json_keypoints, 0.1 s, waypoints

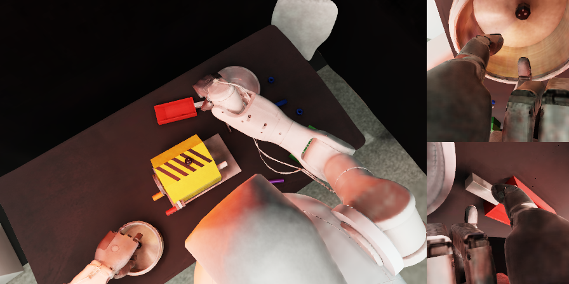R 554 -193 43, 2 4 -100, -89 45 0, 30, tips -53 -73 197, -50 -112 198, -28 -77 96, -8 -81 89, 10 -88 81. L 280 267 97, 1 1 -100, 73 -69 0, 30, tips -52 74 195, -51 112 195, -29 79 95, -10 81 92, 9 87 81. Camera 188 45 1038, 22 -17 -96, -61 -79 0
{"right": {"points": [551.2, -197.9, 162.4, 576.5, -204.2, 42.6, 531.7, -181.4, 42.5], "thumb": [-52.9, -73.3, 197.1], "index": [-50.1, -111.9, 197.7], "middle": [-28.1, -76.6, 96.2], "ring": [-7.9, -81.0, 89.3], "little": [9.6, -88.3, 80.6]}, "left": {"points": [279.5, 266.5, 217.2, 298.5, 249.8, 97.2, 262.1, 284.5, 97.2], "thumb": [-52.3, 73.7, 195.1], "index": [-51.3, 111.8, 195.1], "middle": [-28.7, 78.6, 95.1], "ring": [-9.7, 80.8, 91.5], "little": [8.7, 87.4, 81.4]}}

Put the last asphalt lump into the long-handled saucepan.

{"right": {"points": [550.8, -197.9, 162.7, 577.6, -204.8, 43.0, 530.8, -180.8, 42.7], "thumb": [-52.6, -73.9, 196.8], "index": [-49.7, -111.1, 197.5]}, "left": {"points": [309.9, 243.1, 236.8, 332.3, 218.8, 118.5, 292.0, 252.5, 115.6], "thumb": [-52.1, 74.2, 195.0], "index": [-51.1, 111.3, 194.9]}}
